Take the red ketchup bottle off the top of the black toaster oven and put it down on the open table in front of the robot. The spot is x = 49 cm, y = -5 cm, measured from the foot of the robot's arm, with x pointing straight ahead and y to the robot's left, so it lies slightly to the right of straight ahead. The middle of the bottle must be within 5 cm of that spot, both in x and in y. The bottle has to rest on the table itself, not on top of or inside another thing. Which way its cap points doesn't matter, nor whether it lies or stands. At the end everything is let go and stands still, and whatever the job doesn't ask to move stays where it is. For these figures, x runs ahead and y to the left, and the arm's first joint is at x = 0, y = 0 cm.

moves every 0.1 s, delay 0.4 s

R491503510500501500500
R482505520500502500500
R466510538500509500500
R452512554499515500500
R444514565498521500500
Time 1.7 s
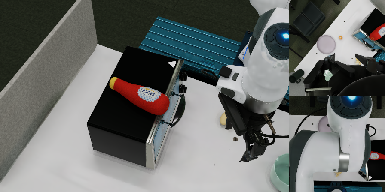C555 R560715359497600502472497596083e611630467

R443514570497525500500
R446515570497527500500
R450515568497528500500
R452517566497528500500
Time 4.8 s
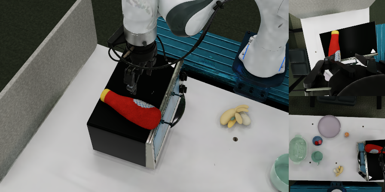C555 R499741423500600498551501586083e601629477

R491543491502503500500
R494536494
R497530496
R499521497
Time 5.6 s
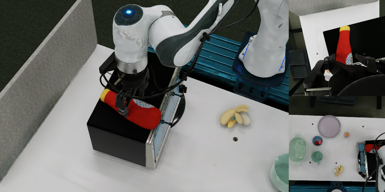C555 R493758414500600500553501585083e592635467

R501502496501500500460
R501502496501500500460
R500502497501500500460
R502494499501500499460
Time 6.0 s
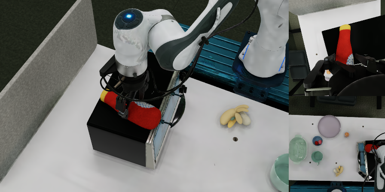C555 R493760414500600500553501585076e591635466

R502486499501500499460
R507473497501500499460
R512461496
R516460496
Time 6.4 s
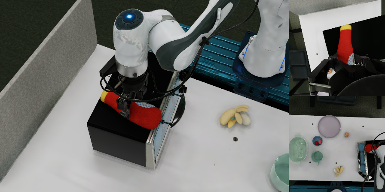C555 R493760413499600499553501585063e592635466

R517462498
R514472502
R510482506
R507489508
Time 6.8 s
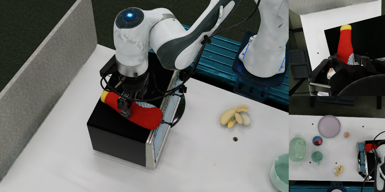C555 R495754410499600498552502585063e593634467

R505492509503501499490
R505492509503501499490
R505492509
R504492507
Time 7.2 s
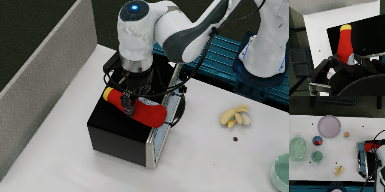C555 R496750408499600498552502585063e595633469

R502492504
R501494502
R500497500
hold
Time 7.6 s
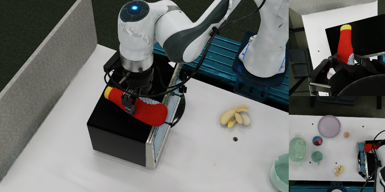C555 R497749410500600500553500585063e596633469

R499502499
R499502499
R499502499
R499502499
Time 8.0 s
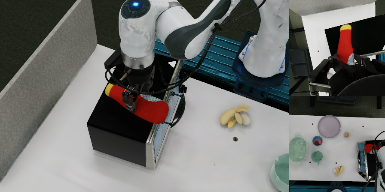C555 R498747411500600500553500585063e597632470

R499502499
R499502499
R499502500
R499502500
R511502494
R524501489500498500490
R548501479500492500490
R569500473499487500490
R584498469498483501490
R590496469498481502490
R590498471497481502490
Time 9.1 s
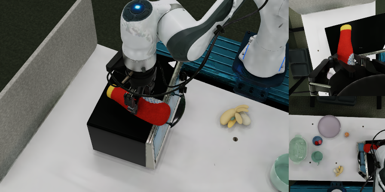C555 R504749406501600502549498587063e599631470

R588502472496480502490
R584511473496481502490
R580519474496481503490
R568538478497487503490
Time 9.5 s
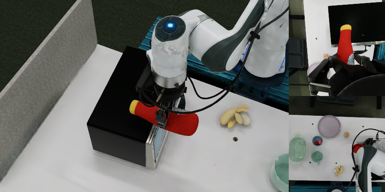C555 R530749395502600503532496595063e606629473

R558554482497492503490
R537572490497496502490
R521584495497499501490
R507590498
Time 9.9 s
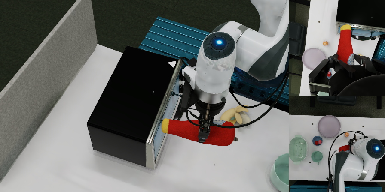C555 R552754386502600503516497599063e611628475

R501592498
R499585497
R499577495
R498563494
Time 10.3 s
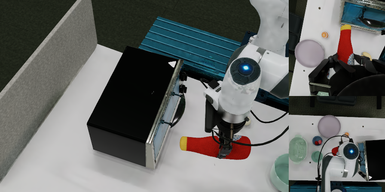C555 R563775384500600502512498599063e610630468

R497551494497499500490
R496536492497499501490
R495525491497499501490
R495513491497499500490
